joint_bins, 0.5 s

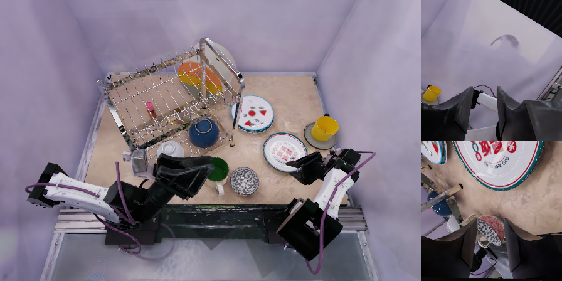R joints -44 54 34 -54 -38 22, 180 -316 108, 58 30 -76, -65 -39 -65, 39. L joints -102 50 37 60 -40 -10, 48 17 460, 53 -64 56, -80 -15 58, 35. Camera -172 8 955, 49 0 -87, 0 -100 0

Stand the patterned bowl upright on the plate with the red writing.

220 107 140 103 175 191 152 128 128 128 128 128 128 103
